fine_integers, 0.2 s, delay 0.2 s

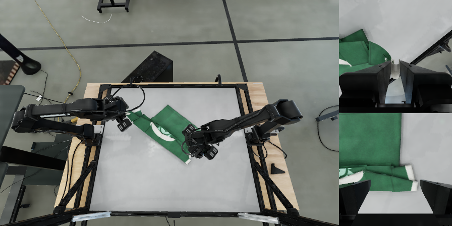R -50 -107 101, 4 25 -97, -68 -70 -21, 80. L 106 261 159, 44 -25 -86, 77 59 23, 11. Camera -248 7 915, 42 2 -91, 0 -100 -2
-4980,-10745,10101,-26850,10590,772,7980,10628,26130,15913,12248,23011,-171,1139

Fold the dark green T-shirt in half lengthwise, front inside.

-7734,-9725,6219,-30030,7982,-92,7980,10632,26111,15941,12233,23002,-184,0
